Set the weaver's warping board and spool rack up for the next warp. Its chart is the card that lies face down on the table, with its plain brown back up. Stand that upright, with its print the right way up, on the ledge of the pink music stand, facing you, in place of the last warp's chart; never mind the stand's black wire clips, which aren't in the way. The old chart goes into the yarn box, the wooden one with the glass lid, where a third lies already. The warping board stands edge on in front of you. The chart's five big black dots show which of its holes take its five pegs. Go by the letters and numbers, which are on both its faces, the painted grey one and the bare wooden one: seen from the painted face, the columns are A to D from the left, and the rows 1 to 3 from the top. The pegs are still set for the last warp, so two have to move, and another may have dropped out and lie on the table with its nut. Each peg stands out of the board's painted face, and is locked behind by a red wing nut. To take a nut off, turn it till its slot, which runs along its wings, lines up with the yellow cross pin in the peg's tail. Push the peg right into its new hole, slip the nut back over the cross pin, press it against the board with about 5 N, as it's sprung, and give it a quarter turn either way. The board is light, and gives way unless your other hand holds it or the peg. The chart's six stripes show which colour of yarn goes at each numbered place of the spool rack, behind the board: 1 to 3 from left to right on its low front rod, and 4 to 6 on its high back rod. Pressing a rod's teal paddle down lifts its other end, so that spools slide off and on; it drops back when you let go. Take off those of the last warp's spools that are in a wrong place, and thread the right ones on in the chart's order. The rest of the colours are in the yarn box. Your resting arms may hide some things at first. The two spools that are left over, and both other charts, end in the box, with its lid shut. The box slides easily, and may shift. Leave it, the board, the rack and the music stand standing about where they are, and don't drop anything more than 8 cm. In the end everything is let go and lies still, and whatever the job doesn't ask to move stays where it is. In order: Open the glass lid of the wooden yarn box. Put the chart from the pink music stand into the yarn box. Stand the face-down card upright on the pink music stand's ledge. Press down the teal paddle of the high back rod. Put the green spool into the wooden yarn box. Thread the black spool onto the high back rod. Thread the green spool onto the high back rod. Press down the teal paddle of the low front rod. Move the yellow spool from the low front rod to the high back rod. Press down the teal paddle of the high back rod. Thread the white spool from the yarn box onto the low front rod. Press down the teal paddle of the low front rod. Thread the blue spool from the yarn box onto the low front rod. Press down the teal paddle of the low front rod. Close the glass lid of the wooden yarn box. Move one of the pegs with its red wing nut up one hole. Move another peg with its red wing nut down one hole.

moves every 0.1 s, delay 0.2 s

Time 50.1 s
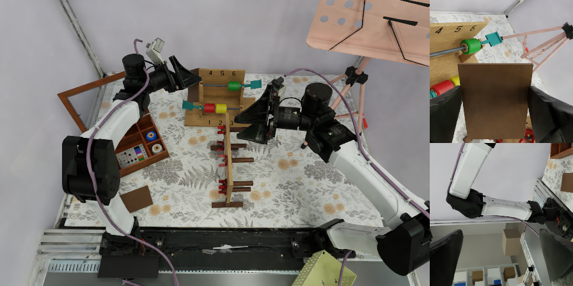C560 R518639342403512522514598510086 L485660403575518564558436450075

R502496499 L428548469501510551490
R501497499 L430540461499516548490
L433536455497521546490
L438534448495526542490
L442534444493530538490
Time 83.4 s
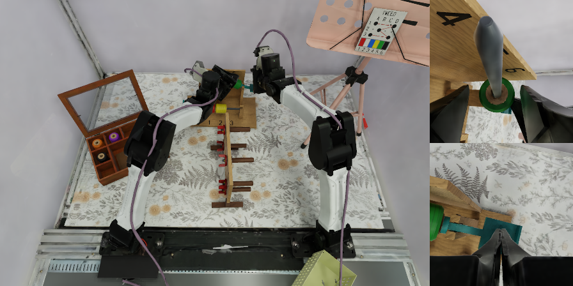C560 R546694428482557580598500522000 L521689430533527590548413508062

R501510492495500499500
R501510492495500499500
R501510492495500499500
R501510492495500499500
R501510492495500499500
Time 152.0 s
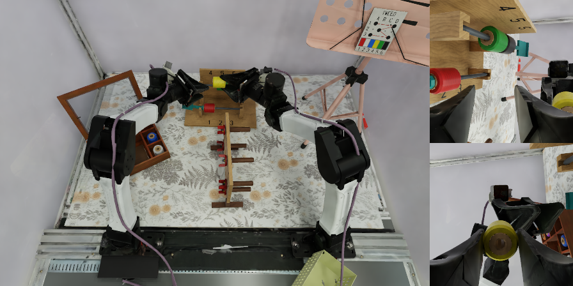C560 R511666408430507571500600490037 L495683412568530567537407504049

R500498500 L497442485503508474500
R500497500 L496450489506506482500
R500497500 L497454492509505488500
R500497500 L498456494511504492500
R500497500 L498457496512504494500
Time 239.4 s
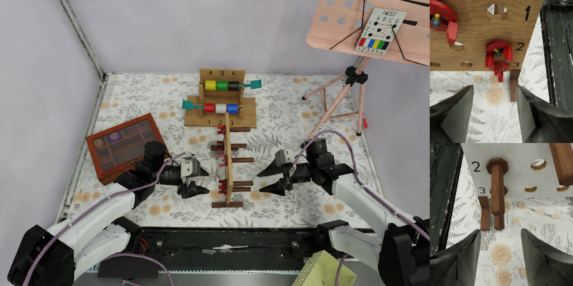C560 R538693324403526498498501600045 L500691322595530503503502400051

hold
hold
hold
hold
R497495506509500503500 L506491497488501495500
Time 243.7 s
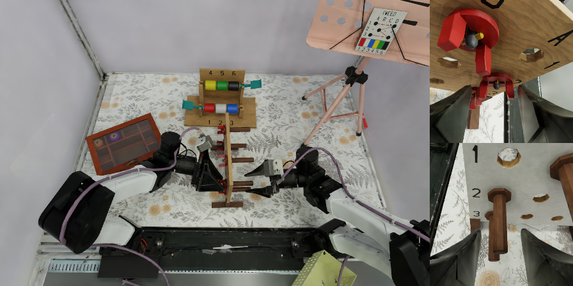C560 R528692323402521502498483598045 L511691323597519489502443418056

R500499500500499501460 L500500499499500499465
R500499500500499501460 L500500499499500500465
R500498500500499501468 L500500499500500500475
R500498500500500501486 L499501499500500500485
R500498500500499500486 L499501499500500500485
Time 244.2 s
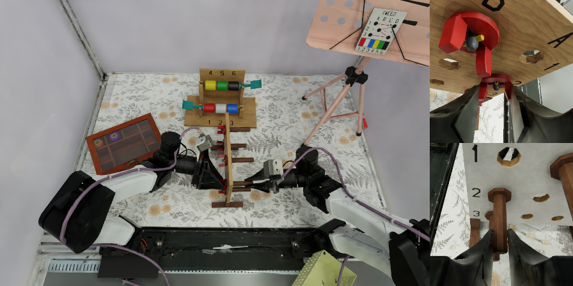C560 R528692323402521502498483599014 L512691323598519489502443418037

R500498500500499500486 L499501499500500500485
R500499494488498500490 L498505503511499502490
R500500487475496500490 L497509507522497504490
R500500487466496500490 L497507508532497504490
R500500488462496500490 L497504507538496504490
R500499491464497499490 L497502508542495503490
R500499494466497499490 L498500510544495502490
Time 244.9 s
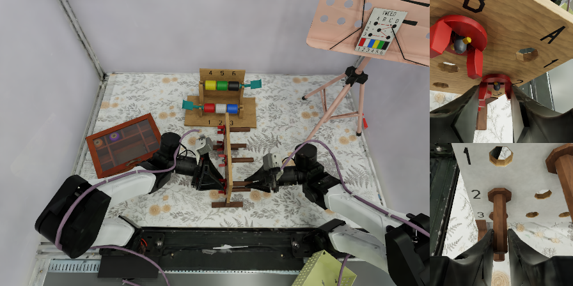C560 R528692323402520499499499600015 L512691323597521491501457410037

R500499496473498499490 L498499511545495502490
R500499497480498499490 L498497511546495502490
R500499497488499499490 L498496511546495501490
R500499499494500499490 L498494512546494501490
R500499498497500499490 L498495508542496500490
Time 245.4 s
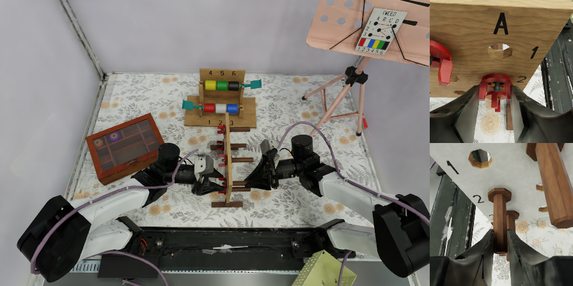C560 R527692323402519492498530595015 L512690323597524502502501400037

R500500498 L499496504538497500490
L498502496526499501490
L498508489515502502490
L496510489505503502490
R500501499 L495512489497505503490
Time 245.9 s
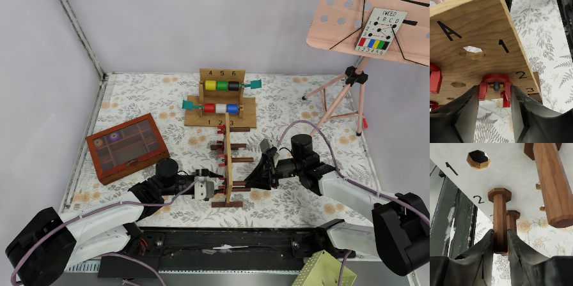C560 R527692323402519492498532595015 L511691322597522512502540408037

L489509492497504502490
L482506494498504502490
R505503494499497500490 L480504495499503501490
R510506488498495500490 L480504497500501500490
R516508486498495500490 L487505497
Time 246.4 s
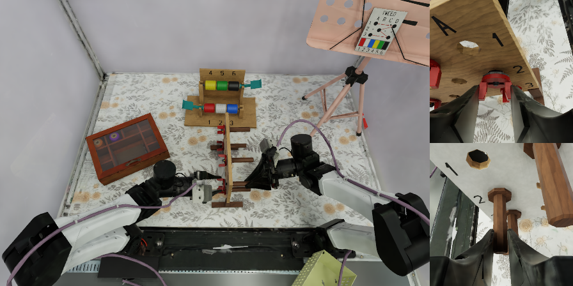C560 R528692323402519491498534594015 L509690321597522512501542409037

R520509482496495500490 L492508497
R522505487496497501490 L495510497
R522499494498499502490 L495510497
R518497500499501501490 L495509498
R513496503501501502490 L495509498
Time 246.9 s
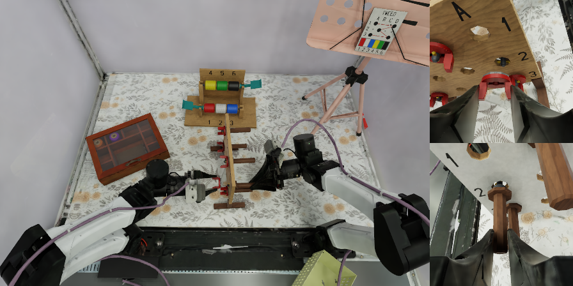C560 R532693322403520489497535594015 L506689322597520512502543410037

R507497500 L495509498
R504499498 L496508498
R502498497500498503490 L497507498
R501497498501498503490 L499503498
R501496498501499503490
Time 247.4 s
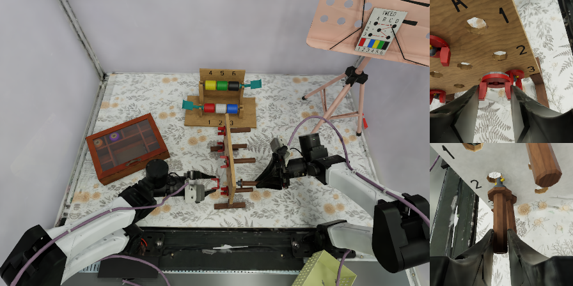C560 R536693323403521491499535594015 L505691321597522511501542409037

R501496498501499503490
R501497498501499503490
R501498498
R500499498
hold
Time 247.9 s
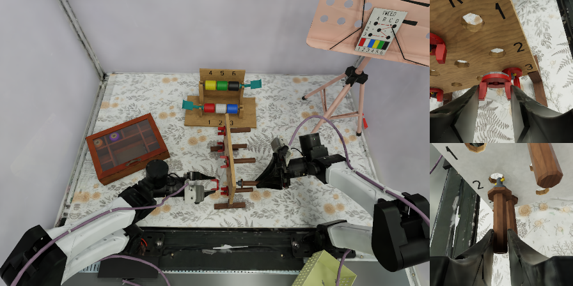C560 R536692323402520491498535594015 L505691321597522511501542409037

hold
hold
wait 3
R500502499
R500502499
hold
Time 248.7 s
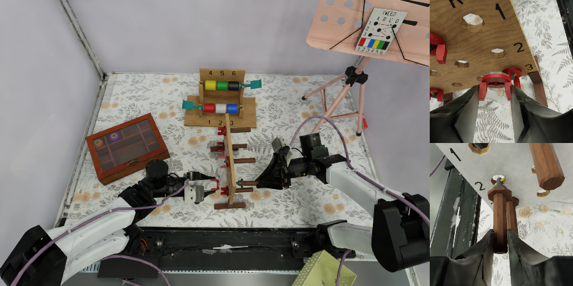C560 R536692323402518490497534594015 L505691321597522511501542409037

hold
hold
hold
R504502495500498500490
R507503489499495500490
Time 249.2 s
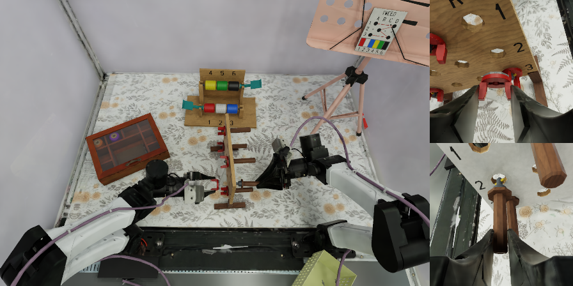C560 R536692323402518490497534594015 L505691321597522511501542409037

R508502496499496499490
R507498507
R504495509
R502494506
R501495501
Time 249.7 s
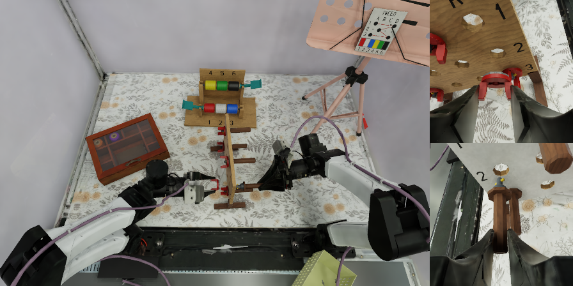C560 R538694322403520487495535594015 L505691321597522511501542409037

R500494501
R500494502
R500494503
R500495503
R500497502
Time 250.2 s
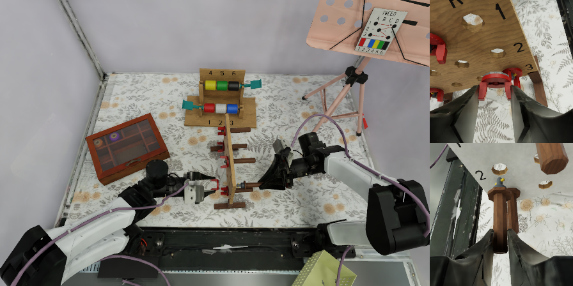C560 R538693323403520487494534594015 L505691321597522511501542409037

hold
hold
hold
hold
hold
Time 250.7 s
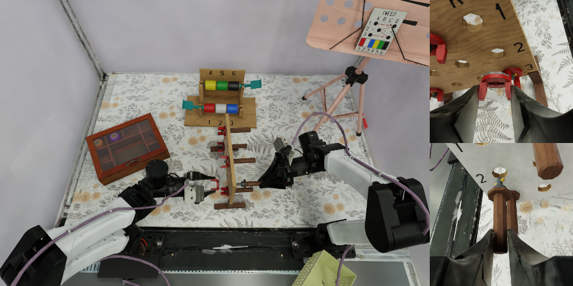C560 R538692323403519486493534594015 L505691321597522511501542409037

R506501493504499499490 L491508500505496505490
R511503485507497498490 L481515500510493511490
R517499487511497498490 L478501499524491510490
R519495492513497498490 L480486497535492508490
R519491503517499498490 L492460495543494499490
R518491509520500497490 L501441497547495493490
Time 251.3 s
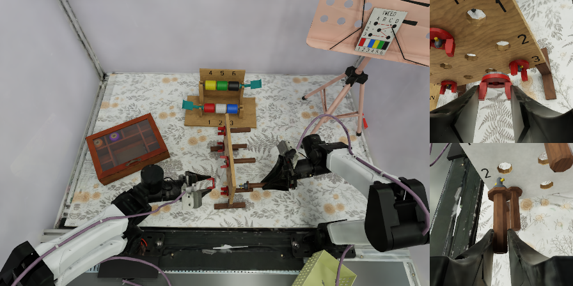C560 R541691322403519487493528596015 L501689321596521520505556417037

R513487511525502495490 L514463505534496498490
R509483514530503492490 L524487514522496504490
R500480510530503492490 L525503515510496507490
R492481510527504493490 L522504510505498506490
R484489502519504495490 L514488505505499500490
